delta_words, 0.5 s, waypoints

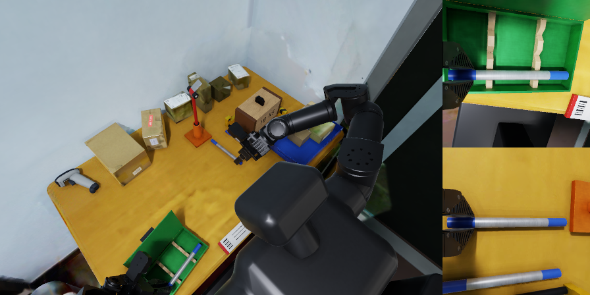R 82 982 600, -24 94 24, 69 0 72, 16. L -190 964 75, 39 91 13, 78 -25 -57, 16. Camera 1002, 0 83 56, 100 0 0

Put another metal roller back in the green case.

R right 0 close 16 L right 2 down 5 cw 1 close 16
